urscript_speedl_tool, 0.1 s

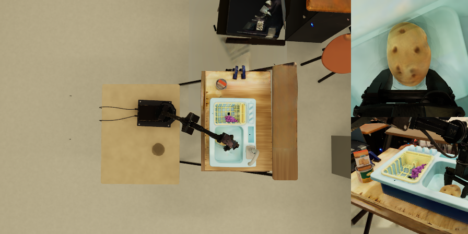R 260 1950 -76, -2 100 0, 41 0 91, 50. Camera 1995, -2 100 4, 100 2 0

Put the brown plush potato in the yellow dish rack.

speedl(in_tool([0.000, 0.000, 0.000, 0.00, 0.00, 0.00]), a=5)
rq_move(2)
